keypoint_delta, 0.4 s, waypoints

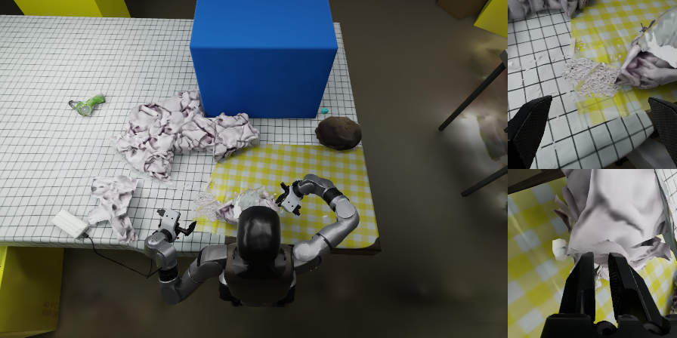R 103 1048 405, -63 76 -15, -69 -46 56, 10. L -247 1002 331, 36 58 73, 91 -5 -41, 82. Camera 1190, 1 88 47, 100 -1 0

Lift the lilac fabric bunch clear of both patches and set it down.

R470464497501501503514511492 L500500500
